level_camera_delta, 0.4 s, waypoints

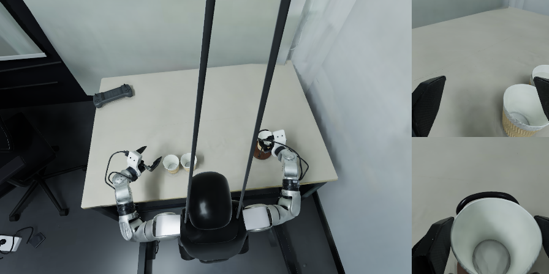R 256 929 522, -31 39 87, 94 3 33, 71. L -241 890 430, 56 20 80, 82 -1 -57, 82. Camera 1049, -2 87 49, 100 2 0

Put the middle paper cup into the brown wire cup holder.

R498529501501498499498 L500500500500500500501
